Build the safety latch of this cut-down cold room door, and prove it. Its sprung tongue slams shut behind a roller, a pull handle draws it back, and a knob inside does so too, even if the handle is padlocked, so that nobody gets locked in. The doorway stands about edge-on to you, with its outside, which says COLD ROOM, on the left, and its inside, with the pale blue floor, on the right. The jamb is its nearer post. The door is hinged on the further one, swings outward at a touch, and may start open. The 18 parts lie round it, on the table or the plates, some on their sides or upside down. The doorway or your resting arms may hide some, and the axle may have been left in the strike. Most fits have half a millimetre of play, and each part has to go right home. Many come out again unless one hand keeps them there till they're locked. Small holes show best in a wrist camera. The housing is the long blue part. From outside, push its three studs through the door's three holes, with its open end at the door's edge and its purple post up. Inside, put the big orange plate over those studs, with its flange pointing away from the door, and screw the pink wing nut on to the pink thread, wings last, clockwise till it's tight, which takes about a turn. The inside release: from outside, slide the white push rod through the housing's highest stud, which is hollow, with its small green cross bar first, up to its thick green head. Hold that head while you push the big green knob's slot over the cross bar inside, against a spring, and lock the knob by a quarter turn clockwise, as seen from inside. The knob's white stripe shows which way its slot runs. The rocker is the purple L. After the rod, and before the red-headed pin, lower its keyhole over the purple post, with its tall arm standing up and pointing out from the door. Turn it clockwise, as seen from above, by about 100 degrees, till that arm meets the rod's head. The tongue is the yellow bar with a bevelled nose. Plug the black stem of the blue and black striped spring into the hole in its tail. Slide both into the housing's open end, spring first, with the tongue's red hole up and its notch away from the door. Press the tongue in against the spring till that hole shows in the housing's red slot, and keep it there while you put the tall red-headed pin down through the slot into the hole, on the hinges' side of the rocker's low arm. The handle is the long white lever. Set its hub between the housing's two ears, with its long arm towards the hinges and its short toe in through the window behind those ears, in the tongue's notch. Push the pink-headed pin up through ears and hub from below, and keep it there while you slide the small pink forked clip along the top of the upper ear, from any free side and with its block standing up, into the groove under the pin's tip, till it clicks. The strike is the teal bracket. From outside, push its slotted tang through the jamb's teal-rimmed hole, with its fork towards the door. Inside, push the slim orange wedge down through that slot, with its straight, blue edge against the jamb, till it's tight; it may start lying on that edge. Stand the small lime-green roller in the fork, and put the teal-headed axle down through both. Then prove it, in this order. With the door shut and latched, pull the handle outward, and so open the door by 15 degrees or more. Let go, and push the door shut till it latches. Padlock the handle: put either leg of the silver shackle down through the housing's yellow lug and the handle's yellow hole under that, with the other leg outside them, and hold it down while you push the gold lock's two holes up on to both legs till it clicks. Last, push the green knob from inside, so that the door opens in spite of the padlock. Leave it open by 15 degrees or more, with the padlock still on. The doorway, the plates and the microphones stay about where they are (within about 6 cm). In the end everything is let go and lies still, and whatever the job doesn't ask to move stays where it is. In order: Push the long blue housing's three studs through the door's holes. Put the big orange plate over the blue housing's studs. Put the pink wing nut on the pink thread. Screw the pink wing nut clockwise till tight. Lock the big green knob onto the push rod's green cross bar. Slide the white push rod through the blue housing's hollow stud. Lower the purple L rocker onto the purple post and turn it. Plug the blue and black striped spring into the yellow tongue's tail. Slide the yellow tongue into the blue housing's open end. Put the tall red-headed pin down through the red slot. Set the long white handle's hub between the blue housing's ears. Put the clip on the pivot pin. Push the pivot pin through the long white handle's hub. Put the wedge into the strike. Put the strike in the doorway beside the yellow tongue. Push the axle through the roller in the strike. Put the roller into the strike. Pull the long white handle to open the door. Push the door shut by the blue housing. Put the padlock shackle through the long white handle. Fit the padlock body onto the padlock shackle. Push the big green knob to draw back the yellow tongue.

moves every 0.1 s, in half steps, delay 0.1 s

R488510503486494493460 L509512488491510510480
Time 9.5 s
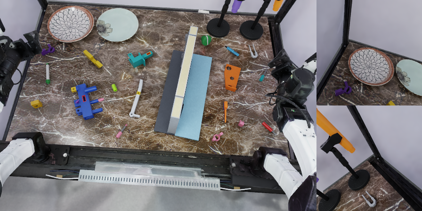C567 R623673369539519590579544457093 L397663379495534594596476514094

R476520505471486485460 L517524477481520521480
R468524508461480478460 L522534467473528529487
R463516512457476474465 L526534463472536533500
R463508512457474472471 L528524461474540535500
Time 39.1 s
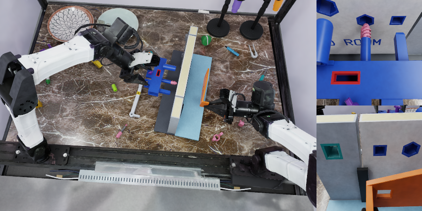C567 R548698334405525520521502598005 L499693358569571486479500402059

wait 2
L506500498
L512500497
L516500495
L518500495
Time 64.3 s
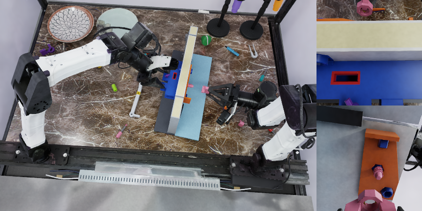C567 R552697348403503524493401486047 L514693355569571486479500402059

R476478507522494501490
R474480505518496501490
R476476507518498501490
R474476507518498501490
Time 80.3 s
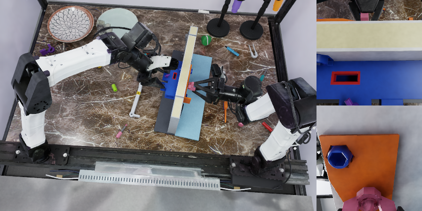C567 R539695352402500521500600497047 L514693355569570486479500402059

R496502506490502502490
R496502506494502502490
R496502504
R498502504
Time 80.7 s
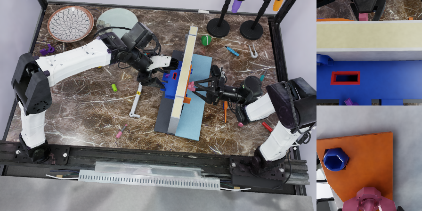C567 R539695352402500521498599490047 L514693355569570486479500402059

R498502506
R500502506
R500502506
R500502506
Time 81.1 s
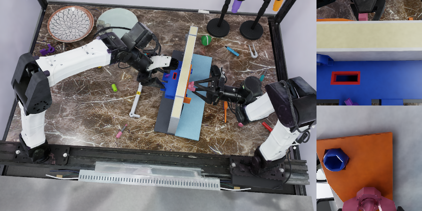C567 R539695352402500521498599490047 L514693355569570486479500402059

R500502504
R498500504478500503490
R500502504454500508490
R500500504435500513490
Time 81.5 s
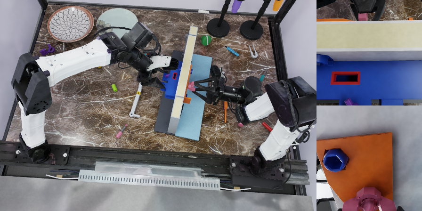C567 R539695352402500521497599487047 L514693355569570486479500402059

R500502504423500516490
R498502504438500511490
R500502504458500506490
R500502504476502503490
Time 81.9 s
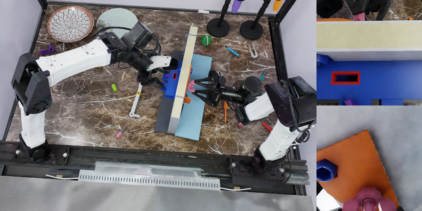C567 R538695352402500521491591460047 L514693355569570486479500402059

R500502504486502501490
R500502502490502500490
R500502504492502500490
R500502504494502500490
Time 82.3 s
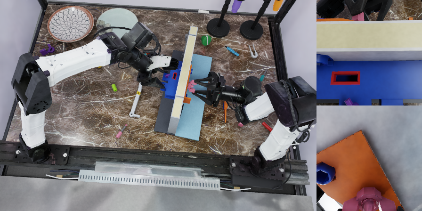C567 R538695352402500521490589455047 L514693355569570486479500402059

R500502504
R500502504
R500502504
R500502504
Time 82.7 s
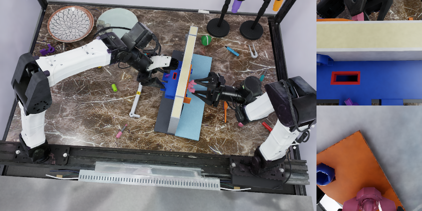C567 R538695352402500521490588454047 L514693355569570486479500402059

hold
R500502504
R500500500
R500498498500498500490
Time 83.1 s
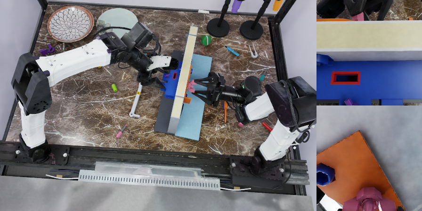C567 R538695352402500521490588453047 L514693355569570486479500402059

R500500498500498500518
R502500500502498500518
R500498496502498502514
R498490490508494502500
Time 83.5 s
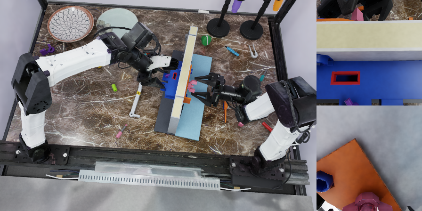C567 R539696353403502523490586450064 L514693355569570486479500402059

R497488484510492504500
R497486486512492503500
R499486488510492504500
R499490488508494502500
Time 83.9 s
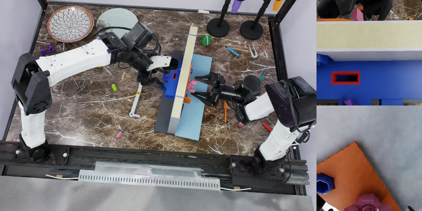C567 R539696353403501523489586451064 L514693355569570486479500402059

R500492490550494492500
R498496492591496481500
R500498494629498476500
R500498496651500471500
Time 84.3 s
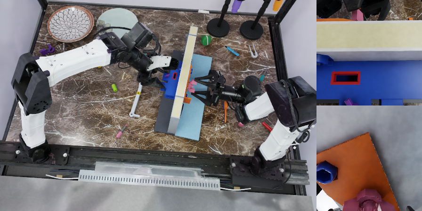C567 R538695352402500521494595470064 L514693355569570486479500402059

R500498498661502468500
R500500498667502468500
R500500500669502468500
R502500500669502468500
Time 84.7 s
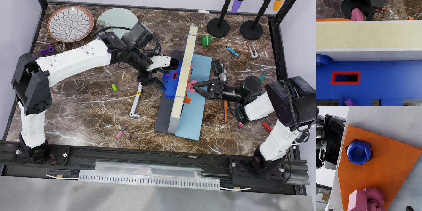C567 R538694352402499520507591540064 L514693355569570486479500402059

R500502500669502466500
R500502500669504466500
R500502500669504466500
R500502502669504466500
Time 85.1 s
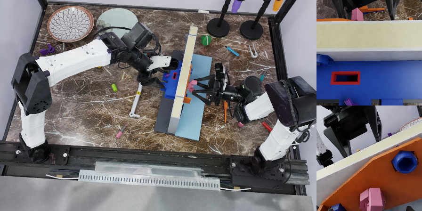C567 R538694351402498519517536592064 L514693355569570486479500402059

R502502502669504466500
R502502502669504466500
R502500502667504466500
R500500502667504466500
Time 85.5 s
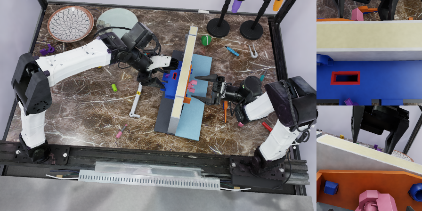C567 R538694351402499518517458589064 L514693355569570486479500402059

R500500502621502476500
R502500500577502484500
R502500502540502492500
R500500500520502495500
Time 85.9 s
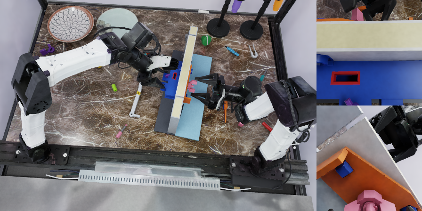C567 R538694351402499518510416553064 L514693355569570486479500402059

R500502500510502498500
hold
R502502502502502498471
R502502502498502498471
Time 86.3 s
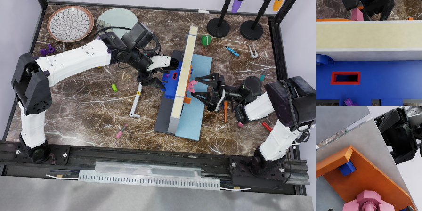C567 R538694351402499518509412546058 L514693355569570486479500402059

R502502500496502498482
R500502500496500500488
R500502498496500500488
R500502498496500500488
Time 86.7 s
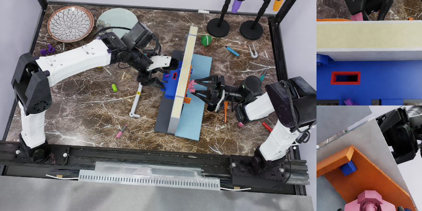C567 R538694351402500518509411546048 L514693355569570486479500402059

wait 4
R500502500
hold
hold
hold
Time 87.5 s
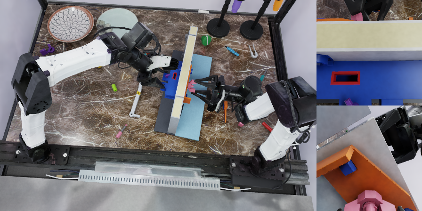C567 R538694351402500518509412547048 L514693355569570486479500402059

hold
hold
R500502500474500505490
R500502500448500511490
R500502500452500508490
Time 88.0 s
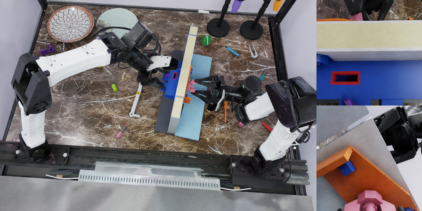C567 R538694351402499518510414551048 L514693355569570486479500402059

R500502500466500506490
R500502500480500503490
R500502500488500501490
R500502500490500500490
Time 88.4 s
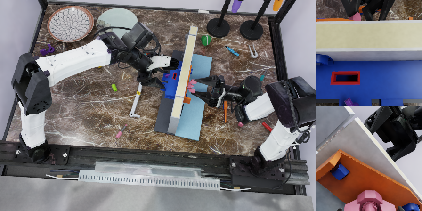C567 R538694351402499518512423562048 L514693355569570486479500402059

R500502500494500500490
hold
hold
hold
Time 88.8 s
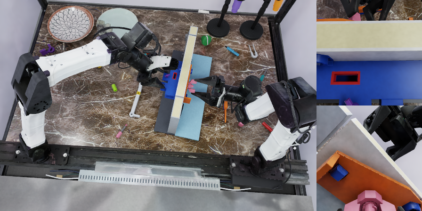C567 R538694351402499518513425565048 L514693355569570486479500402059

R500502500474500505490
R500502500448500511490
R500502500452500508490
R500502500466500506490
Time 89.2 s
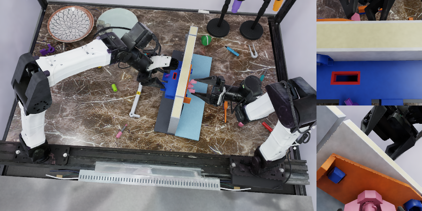C567 R538694351402499519514433573048 L514693355569570486479500402059

R500502498484500503490
R500502498492500502490
hold
hold
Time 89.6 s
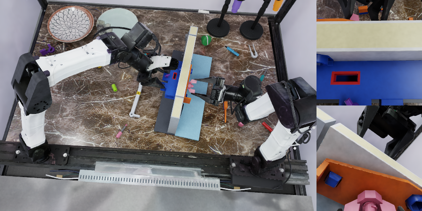C567 R538694351402499519516442580048 L514693355569570486479500402059

hold
hold
R500502500478500505490
R500502500452498510490
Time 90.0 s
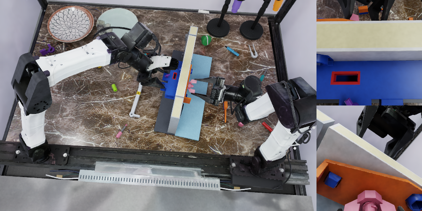C567 R538694351402499519516444581048 L514693355569570486479500402059

R500502500454498508490
R500502500468498506490
R498502498482498503490
R498502498488498501490
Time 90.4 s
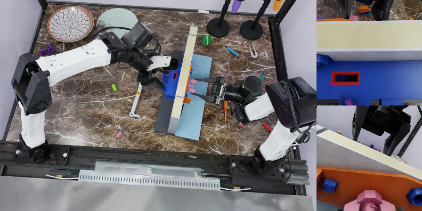C567 R538694351402499520518458589048 L514693355569570486479500402059

R498502498492498500490
R500502498494498500490
hold
R500502498470498505490
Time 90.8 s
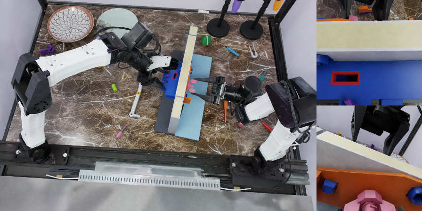C567 R538694351402499520518461590048 L514693355569570486479500402059

R498502498446498511490
R498502498450498508490
R498502498464498506490
R500502498480498503490
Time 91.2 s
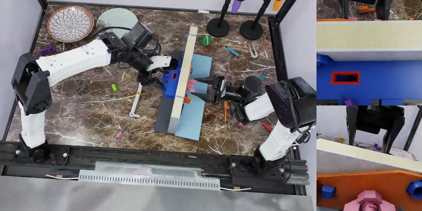C567 R538694352402499520520477595047 L514693355569570486479500402059

R500502498488498503490
R500502498492498500490
hold
hold
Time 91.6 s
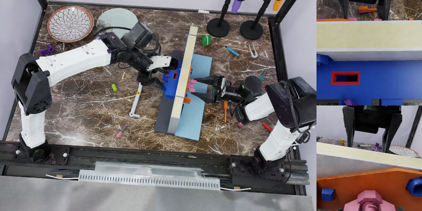C567 R538694352402499520520483596047 L514693355569570486479500402059

hold
R500502498474498505490
R500502498448498511490
R500502498452498508490
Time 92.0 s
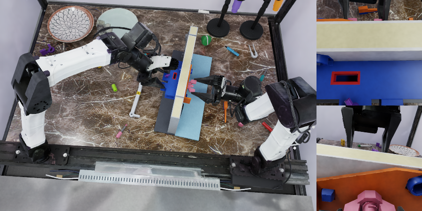C567 R538694352402499520520488597047 L514693355569570486479500402059

R498502498466496506490
R498502498480498503490
R498504498486496503490
R498504498490498500490
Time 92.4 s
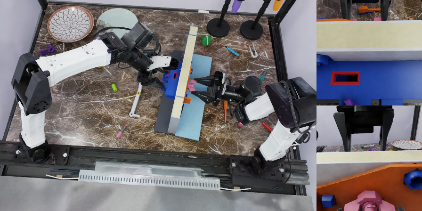C567 R538694352402498520520502598047 L514693355570570486479500402059

R500504498492498500490
R498504496
R500504498
R500504498
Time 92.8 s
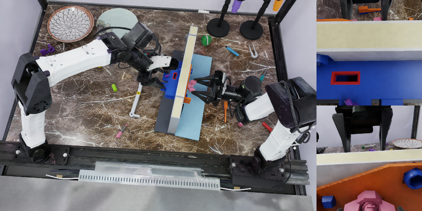C567 R538694352402498520520505598047 L514693355570570486479500402059

hold
R498504496
R498504498
R500502498
R500502498
R500502498476498505490
R498502498450496510490
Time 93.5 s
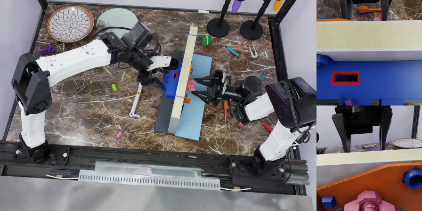C567 R538694352402498520520506598047 L514693355570570486479500402059

R500502498452498510490
R498502496460496508490
R498504496470496505490
R498504498478498503490
